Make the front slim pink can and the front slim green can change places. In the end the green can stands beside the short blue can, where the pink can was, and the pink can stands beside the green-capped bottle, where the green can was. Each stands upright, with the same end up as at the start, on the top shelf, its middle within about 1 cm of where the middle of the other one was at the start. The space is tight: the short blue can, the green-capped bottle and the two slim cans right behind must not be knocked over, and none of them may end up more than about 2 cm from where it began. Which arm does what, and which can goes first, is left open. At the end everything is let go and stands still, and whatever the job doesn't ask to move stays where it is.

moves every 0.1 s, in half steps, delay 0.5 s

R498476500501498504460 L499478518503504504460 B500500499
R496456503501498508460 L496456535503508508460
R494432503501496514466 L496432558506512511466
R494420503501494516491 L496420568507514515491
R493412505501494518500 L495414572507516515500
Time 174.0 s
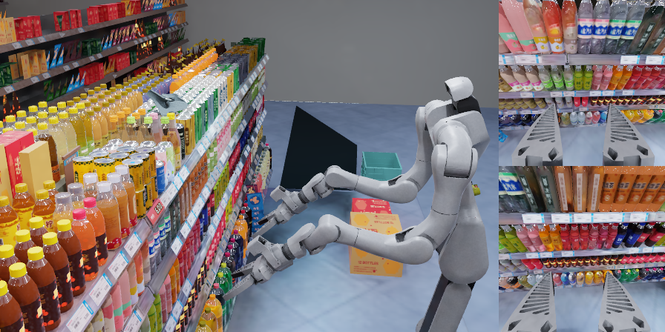C520 R505760751424562517521500598119e646702714 L483757639425565514517499599119e624702601 E500521

R493410505501494518500 L493412570509516515500
R493408505501494518500 L493408570509514517500
R493408505501494518500 L491406573507514517500
R493408505501496518500 L491406575507516517500
R492408503501496518500 L491404573509516517500
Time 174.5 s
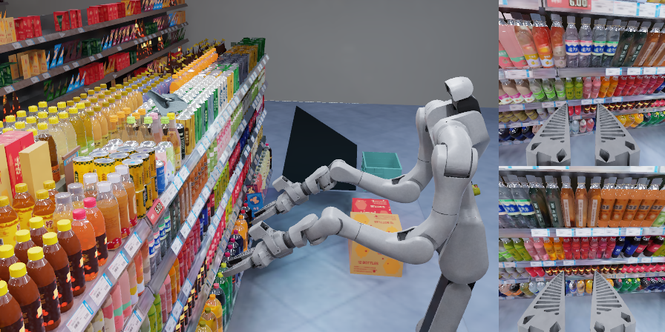C520 R503745752417554515518500598065e649703715 L482743650421557523526497597066e624702601 E500521

R490408502502494520500 L491404573509516517500
R491408504502494520500 L491404575507516517500
R493406505501494518500 L489402573508516519500
R492406503501494518500 L489400573510516519500
R491402504502494520500 L491404573509514517500
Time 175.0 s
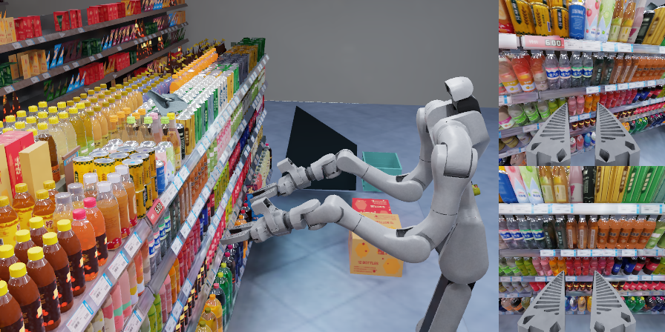C520 R502722754409540512514502599065e652703719 L481722668419545537539495592066e621701602 E500521

R489400504502494520500 L493406572509514517500
R489400504502494520500 L493404574509516517500
R489400504502494520500 L491404575507516517500
R489400504502494520500 L491402575507516517500
R489398504502494520500 L493400574509516517500
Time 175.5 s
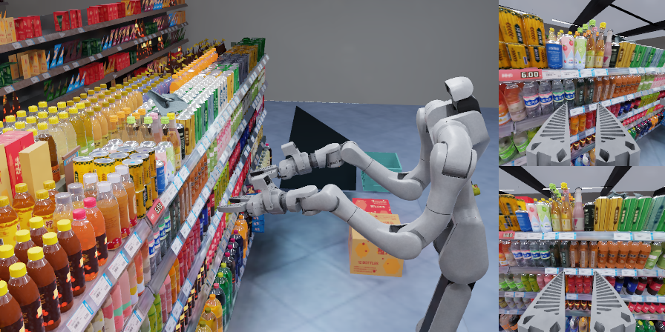C520 R500698755403523508509502600065e652703722 L479698688419529552553495585066e614698604 E500521

R491398504502494520500 L493402574509516517500
R491398504502494520500 L493402574509516517500
R492416501501494516500 L495418560506512513500
R494434501502496512500 L496436545506510511500
R496464501501498506500 L498464525503506506500
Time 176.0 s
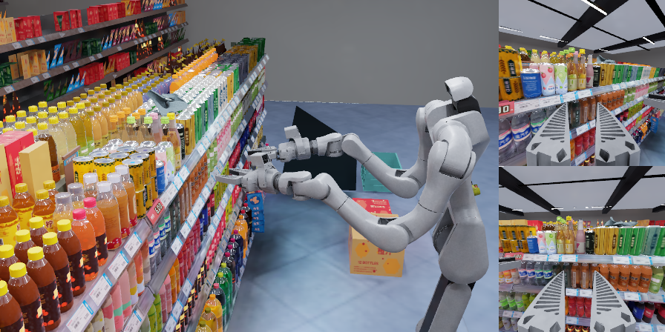C520 R498675757400507503504502600065e648702726 L477676706425514564565498576066e605694608 E500521

R498484498 L500484510
R500494498 L503494506
R500496498 L503498504
R500496498 L503498504
R500496498 L503498504
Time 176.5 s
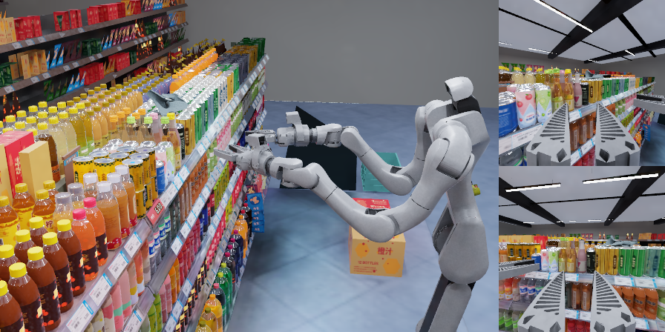C520 R496659758400497500500501600065e644701728 L475661718430504571571501570066e597689611 E500521

hold
hold
hold
B503504500
B506508500
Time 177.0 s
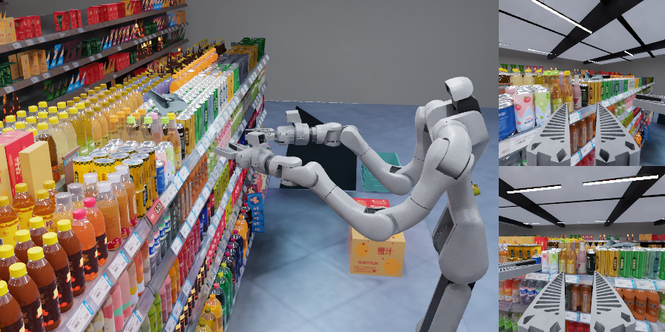C520 R496658758400496500500501600065e643701728 L475660718430504572572501570066e596688611 E500521

B510512500
B512515500
B514516500
B515517500
B515517500
B515517500
B514517500
B514517500
B514517500
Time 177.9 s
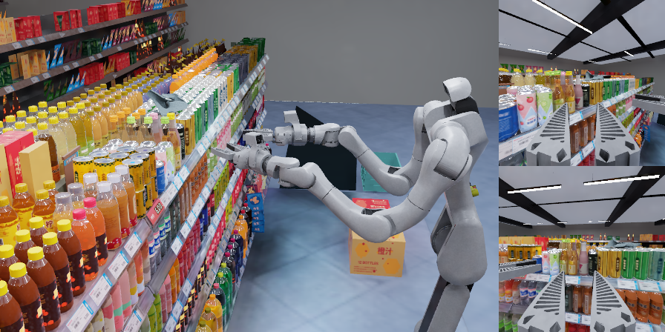C520 R493658754400496500500501600065e640701725 L472660716430504572572501570066e593688609 E500521

B515517500
B515517500
B515517500
B515517500
B514517500
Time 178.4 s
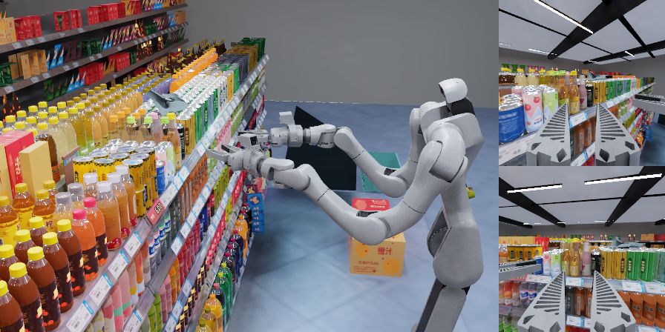C520 R489658750400496500500501600065e635701721 L468660711430504572572501570066e588688605 E500521

B514517500
B514517500
B515517500
B515517500
B515517500
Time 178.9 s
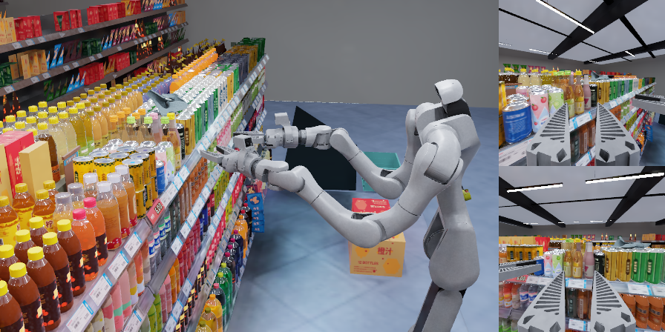C520 R484658746400496500500501600065e631701717 L463660707430504572572501570066e584688600 E500521

B515518500
B514518500
B514518500
B514517500
B515517500
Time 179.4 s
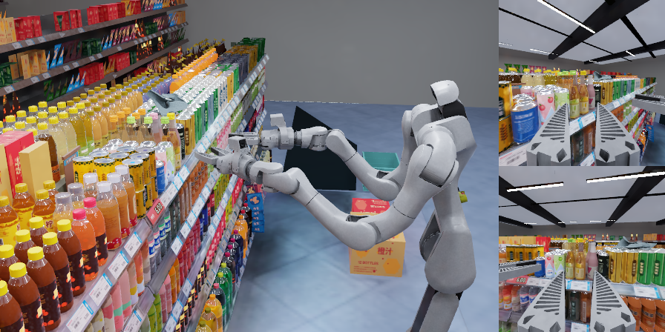C520 R479658742400496500500501600065e626701713 L458660703430504572572501570066e579688596 E500521

B515517500
B515517500
B515517500
B515517500
B514517500
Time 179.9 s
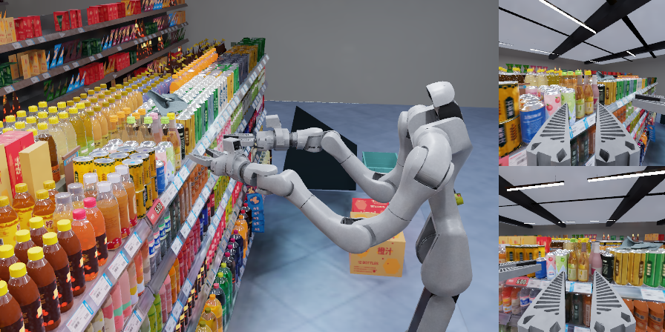C520 R475658738400496500500501600065e622701709 L454660699430504572572501570066e574688592 E500521

B514517500
B514517500
B514517500
B515517500
B515517500
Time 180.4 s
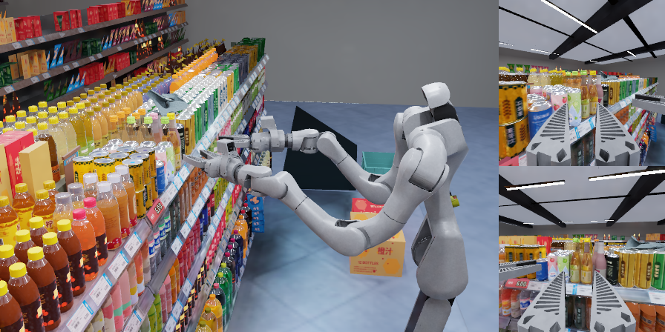C520 R470658734400496500500501600065e617701705 L449660695430504572572501570066e570688588 E500521

B515517500
B515517500
B515517500
B514517500
B514518500
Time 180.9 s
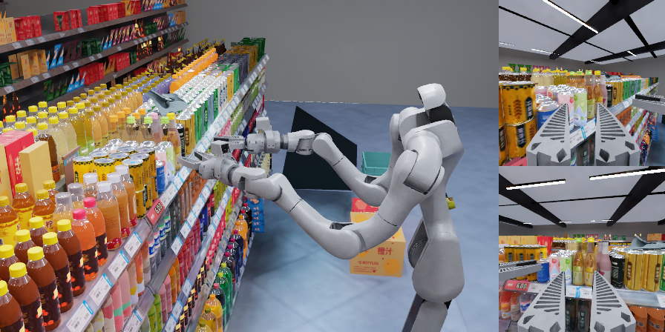C520 R466658730400496500500501600065e613701701 L445660691430504572572501570066e566688584 E500521

B514518500
B515518500
B515517500
B512513500
B508509500
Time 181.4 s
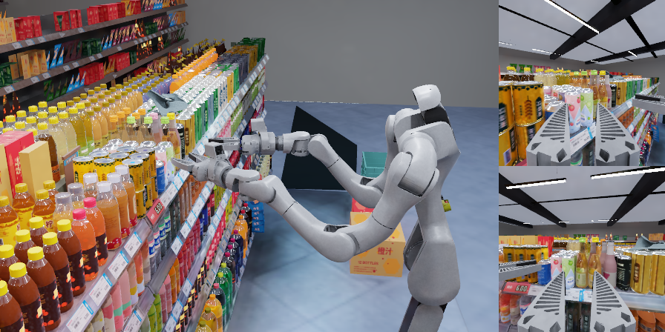C520 R461658726400496500500501600065e608701697 L440660687430504572572501570066e560688580 E500521

B505506500
hold
hold
hold
hold
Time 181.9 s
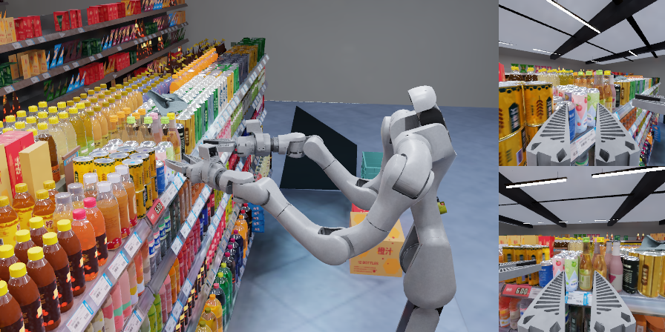C520 R457658722400496500500501600065e604701693 L436660683430504572572501570066e557688576 E500521

hold
L484494503500502500500
L471490507500506502500
L463488519502508502500
L463492529500508502500
L464492537500506502500
L468490538500506502500
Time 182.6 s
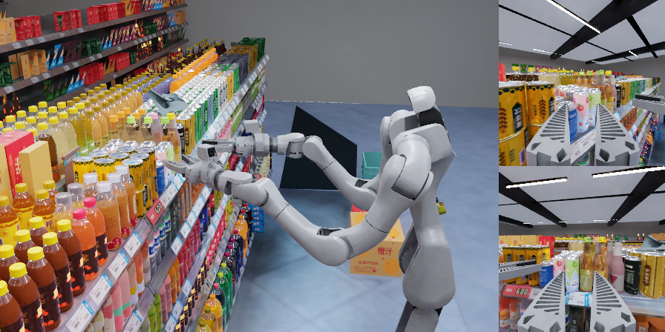C520 R456658721400496500500501600065e603701692 L434660683431504572572501569066e554686576 E500521

L481492528
L486492521
L486496523
L486496521
L489494516
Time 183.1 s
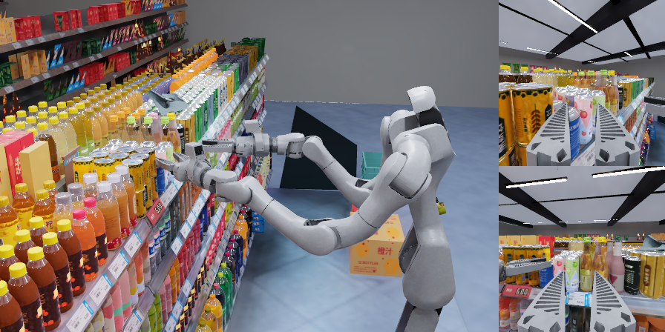C520 R456658721400496500500501600065e603701692 L425659689435503576576501565066e547679578 E500521

L490496512
L492498510
L494498509
L494498509
L493498507
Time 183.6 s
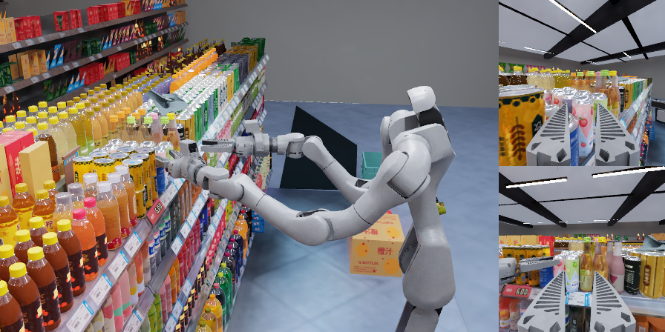C520 R456658721400496500500501600065e603701692 L422659694436503577577501564066e542674581 E500521

L493500507
L495500505
hold
hold
L500500500500500500493
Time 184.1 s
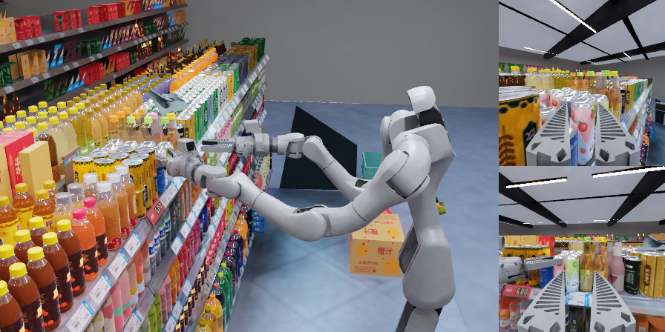C520 R456658721400496500500501600065e603701692 L420658696436503577577501564066e541672583 E500521

L500500500500500500493
L500500500500500500486
L500500500500500500486
L500500500500500500487
L500500500500500500493
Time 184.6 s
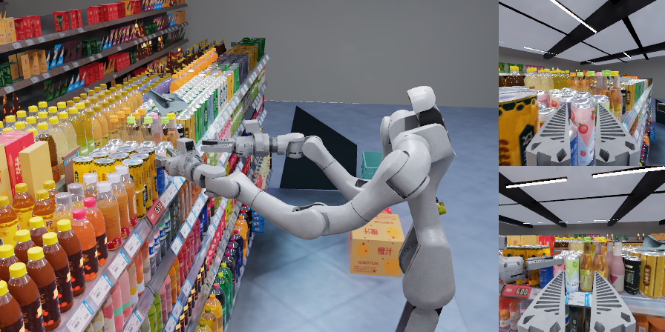C520 R456658721400496500500501600065e603701692 L419658697436503577577501564063e540671584 E500521

L500500500500500500493
L500500500500500500493
hold
hold
hold
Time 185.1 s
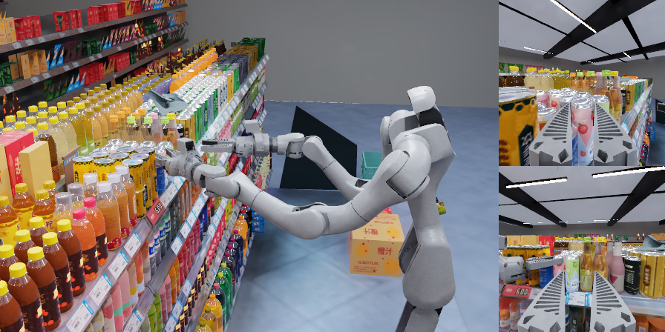C520 R456658721400496500500501600065e603701692 L419658697436503577577501564053e540671584 E500521

L502492498
L504486497
L513480495
L521482492
L517490493
R497500496500504500500 L519496490
R497500492500508500500 L524498489
R494500491500510500500 L528500489
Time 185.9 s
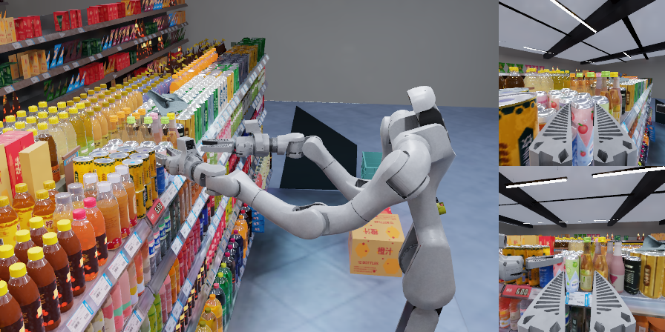C520 R456658721400496500500501600065e603701692 L421656697436503577577501564053e541672583 E500521

R494504491500510500500 L529504491
R496504491500508500500 L527504491
R496504491500508500500 L524502485
R495504493500510498500 L523502482
R494504491500510498500 L522502478
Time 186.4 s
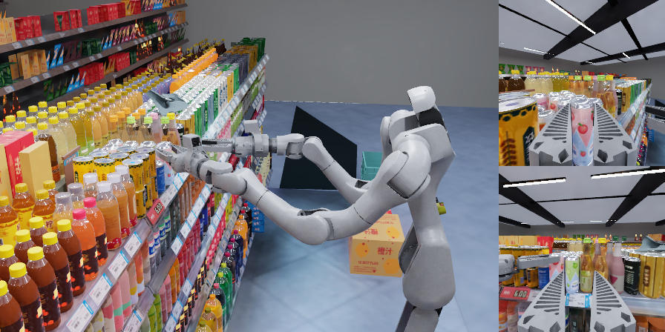C520 R455657720400495503503501600065e603701690 L425654695436503577577501564053e544676582 E500521

R494500491500510500500 L522502478
R494500491500510500500 L524500477
R494498491500510500500 L525500479
R494498491500510500500 L525500479
R495500493500510500500 L521500484
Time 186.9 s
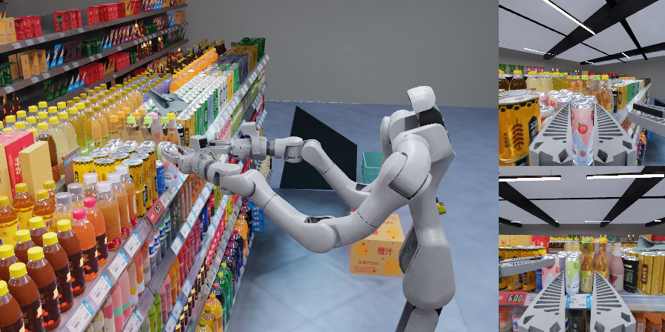C520 R454657717401495510510501599065e603701684 L431655692436503577577501564053e548681579 E500521

R495500495500510500500 L515500481
R495500493500510500500 L512500475
R492498491500510500500 L509500470e507506470
R492500491500510500500 L509500472e505504471
R493498493500510500500 L504500469
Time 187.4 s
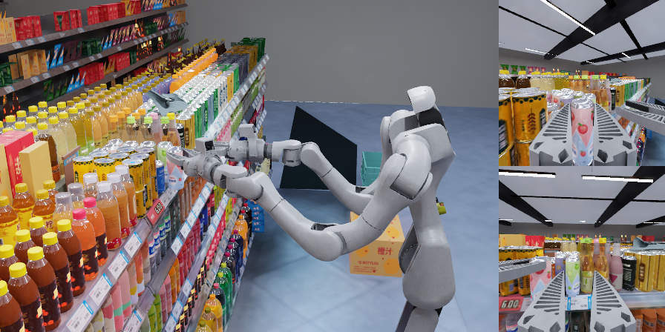C520 R452657714402495520519501598065e602701678 L436655686435503576576502565053e552685575 E500521

R493498493500510500500 L507500470
R492498491500510500500 L509500472
R492500491500508500500 L508500476
R493498493500508500500 L505498475
R493498493500510500500 L503498473
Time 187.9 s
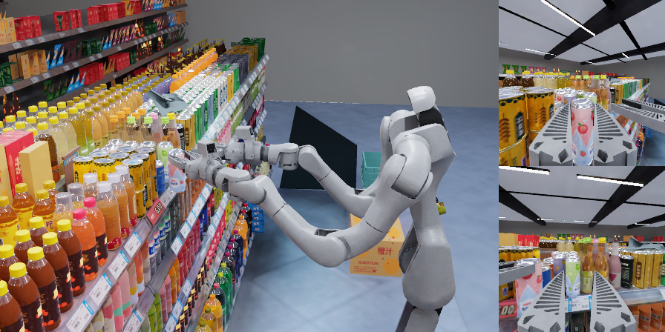C520 R450657712404496527527501596065e601700673 L438655680436503576576501564053e554686571 E500521

R492498491500510500500 L503498471
R492498491500510500500e491496498 L503500473
R492498491500510502500e491498504 L503500473
R490498492502510502500 L501500473
R490498490500508500500 L501498473
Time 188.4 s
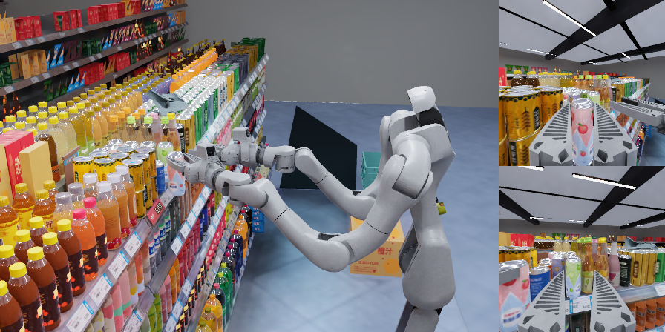C520 R448657709406496535535501594065e599698668 L438655671435503576576501565053e556687566 E500521

R492496491500508500500 L504498475
R490496492500512500500 L504498475
R488498490500514500500e479490496 L502498475
R486496488500512500500e476490502 L500498476
R486496492502510500500 L500498478
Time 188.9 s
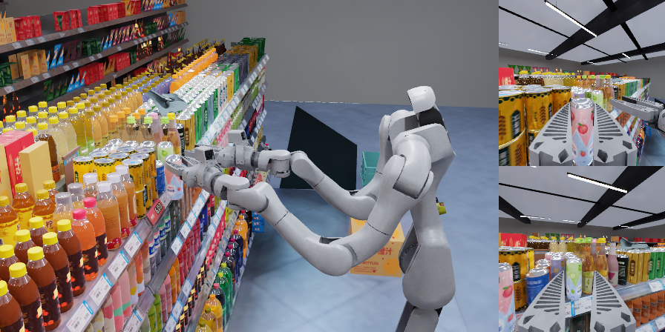C520 R445657706410495543543501590065e597696666 L437655664435503576576501565053e557688562 E500521

R488496490500510502500 L502498479
R490496490500510502500 L503498481
R492496491500508500500e481492506 L501498486
R490496492500508500500e477490506 L503498493
R487496498502510500500 L504498499
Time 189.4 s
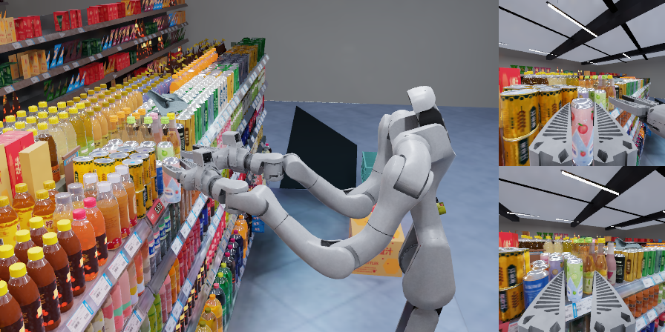C520 R443657704414496551551501586065e593694663 L436655658435503576576501565053e557688559 E500521

R487496494500510500500 L504498501
R488494492500508502500 L504496501
R490494492500508502500 L504496501
R493496495500508500500 L504496501
R493494493500508500500 L502496502
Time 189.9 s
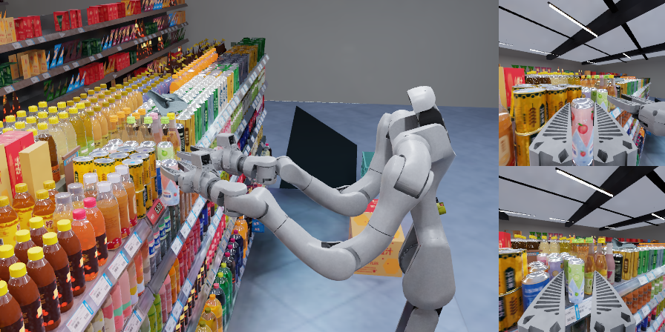C520 R440657702419496558558501581065e588690661 L436655654435503576576501565053e558687556 E500521

R491494496502508502500
R491494496502506502500
R495494497
R495494497500504500500
R494496499500508500500
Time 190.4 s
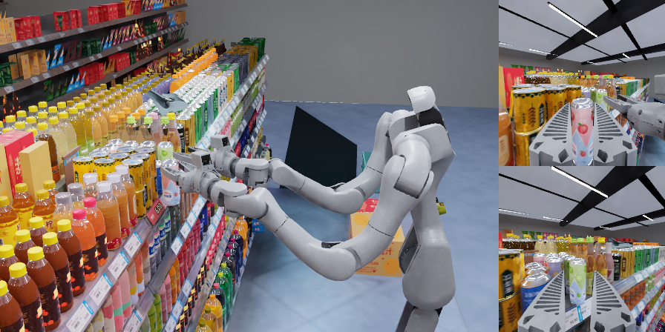C520 R437657701423496564564501577065e583686658 L436655654436503577577501564053e558687556 E500521

R492496499500508500500
R492494499500508500500
R492494501500508502500
R494494501
R498496502
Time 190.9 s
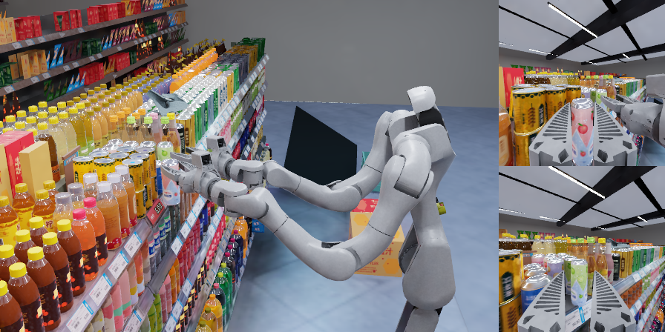C520 R435657700426496567567501574065e580683656 L436655654436503577577501564053e558687556 E500521

R503496504
R503498504
R503498504
hold
hold
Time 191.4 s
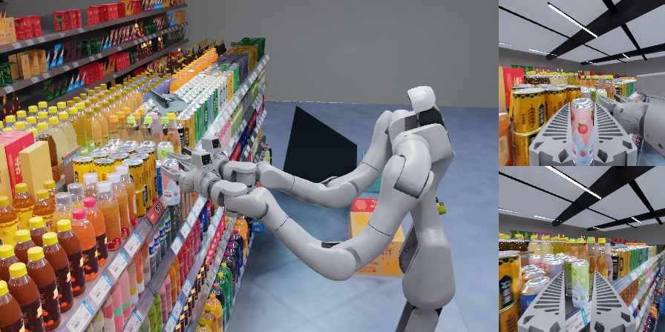C520 R433657699429495570570502571065e577679654 L436655654436503577577501564053e558687556 E500521

hold
R492500510
R483500517
R481500518
R480502514
R480502514
R480502512
R482500511
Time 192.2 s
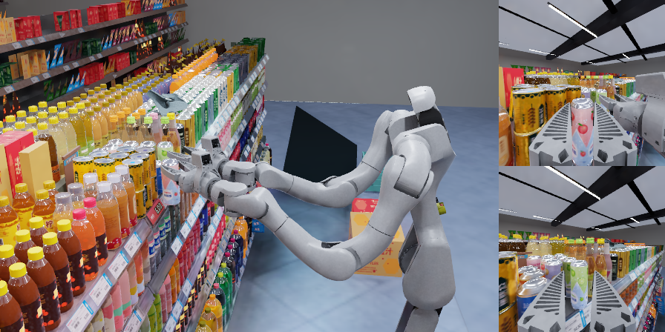C520 R432656702430495571571501570065e576678655 L436655654436503577577501564053e558687556 E500521

R485502509
R487502508
R487502506
R487502506
R487502506
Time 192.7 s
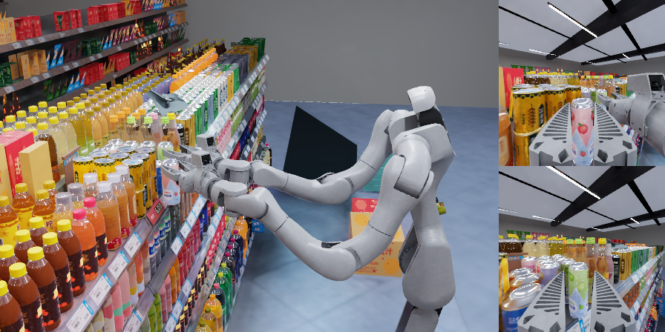C520 R428656706430495571571501570065e572676657 L436655654436503577577501564053e558687556 E500521

R489502506
R491502504
R491504504
R489504504
R489502506
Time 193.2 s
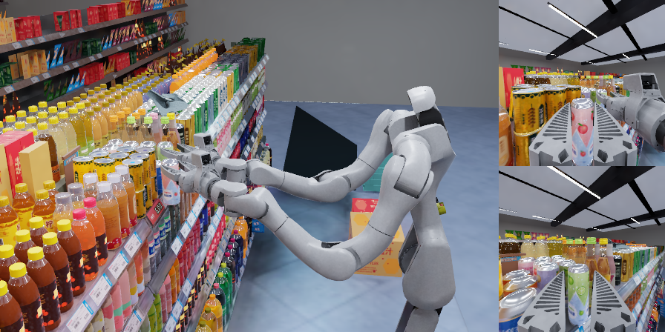C520 R426656708430495571571501570065e570675658 L436655654436503577577501564053e558687556 E500521

R491502506
R491502504
R491504504
R491502504
R489504506
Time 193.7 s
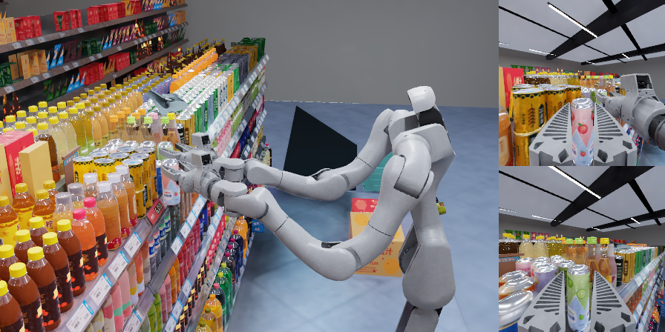C520 R424656710430495571571501570065e569674659 L436655654436503577577501564053e558687556 E500521

R492502503
R496502501
R498504498
R497504496500500498493
R497502496500500498493
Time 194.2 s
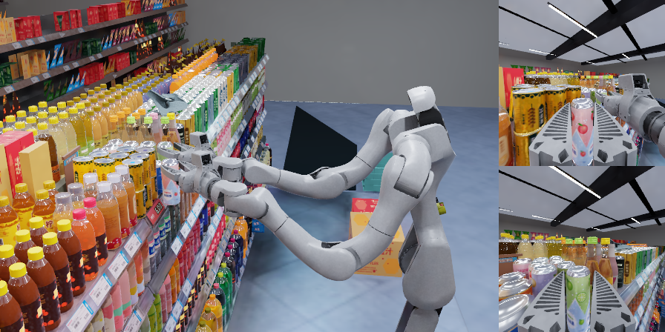C520 R422656712430495571571501570065e567673660 L436655654436503577577501564053e558687556 E500521

R498502498500500500486
R500504500500500500486e499504508
R500502500500500500487
R500502500500500498493
R500502500500500498493
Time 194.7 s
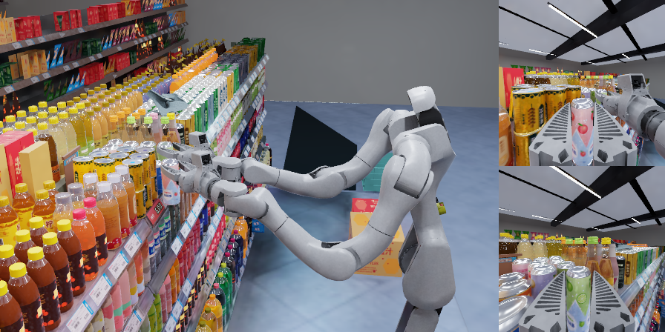C520 R421656712430495571571501570057e567672660 L436655654436503577577501564053e558687556 E500521

R500502500500500498493
hold
hold
hold
hold
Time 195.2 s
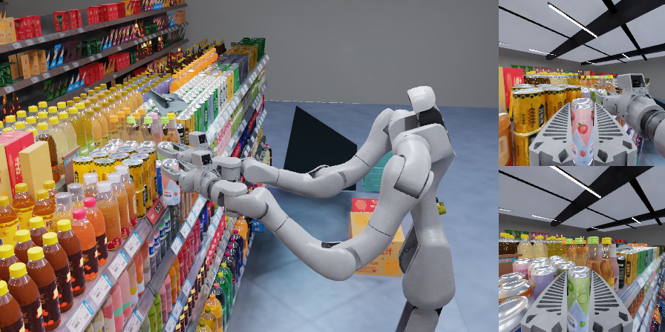C520 R421656712430495571571501570053e567673661 L436655654436503577577501564053e558687556 E500521

R504494497
R504488497
R511482492
R520478486
R518482487
R521488490
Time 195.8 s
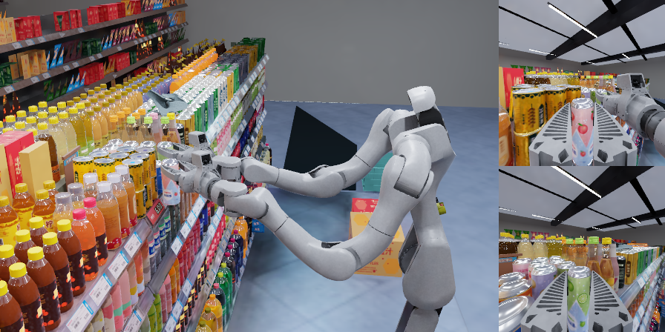C520 R421656712430496571571501570053e567673661 L436655654436503577577501564053e558687556 E500521

R527490493
R531492492
R533494492
R523492494
R523494502 L501500508
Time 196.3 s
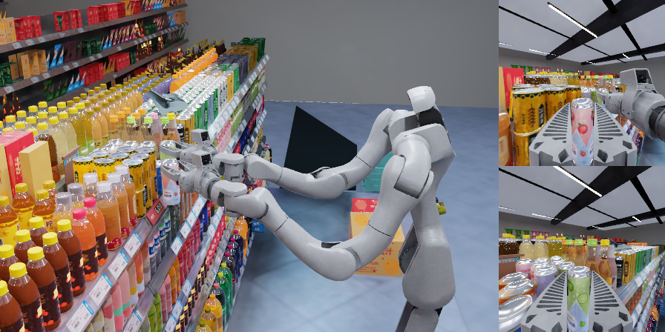C520 R424654710430497571571501571053e568674660 L436655654436503577577501564053e558687556 E500521

R526490507 L503500516
R530492511 L504500520
R530492509 L503500518
R530494509 L501500518
R530494509 L501500518
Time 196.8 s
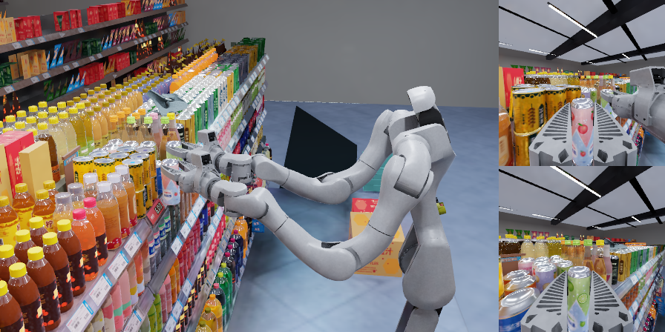C520 R431654708429497571571501571053e573679659 L436655655436503577577501564053e558687557 E500521

R528492507 L501500516
R523492512 L502502520
R518492519e516510497 L502502524
R517492523e514510497 L503502528
R517496523 L501504528
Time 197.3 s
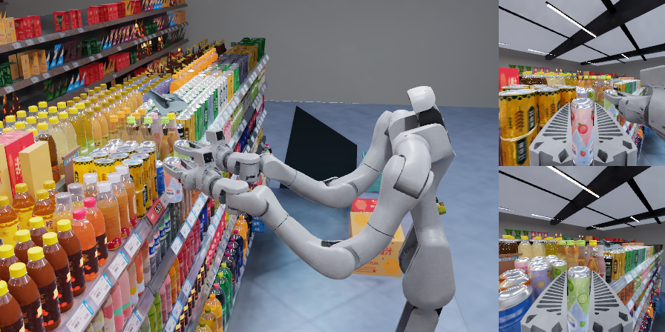C520 R438654711430497571571501570053e578683659 L437655660436503577577501564053e557688559 E500521

R517494523 L501506528
R517494527 L501504526
R517492525 L501502528
R514494522 L500500524
R512494522 L500500522
